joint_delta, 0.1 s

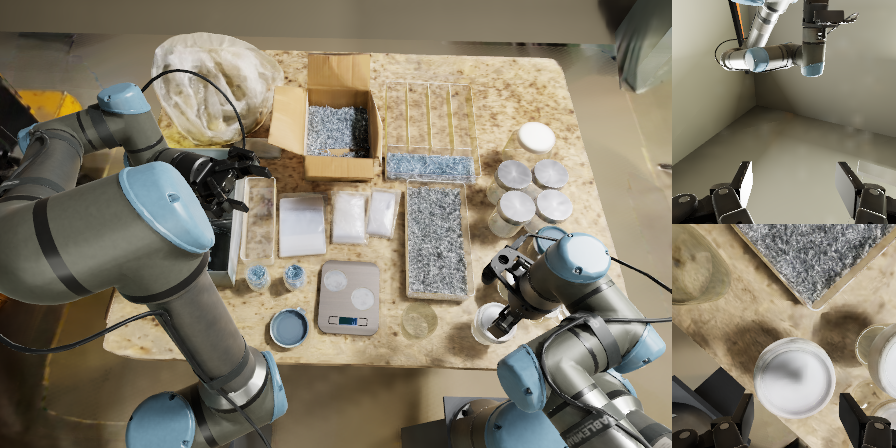R joints -62 -46 -146 -80 90 -17, 224 -331 127, 0 0 -100, 70 -71 0, 71. L joints -64 -113 -96 -177 55 16, 364 156 379, -41 -85 33, 90 -43 0, 70. Camera -14 20 1003, 45 0 -89, 2 -100 1

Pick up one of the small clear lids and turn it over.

R500508523469500500499 L500500500500500500499
